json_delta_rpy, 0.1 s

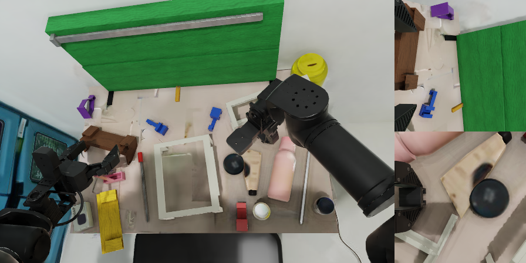R 410 -231 17, 0 0 -100, 71 71 0, 31. L 367 240 119, 78 -12 -61, -14 -99 1, 108. Camera 150 -205 829, 32 21 -93, 3 -98 -21

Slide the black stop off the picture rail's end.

{"right": {"position": {"x": 0.3, "y": 0.0, "z": -0.1}, "grip": 0.45}}
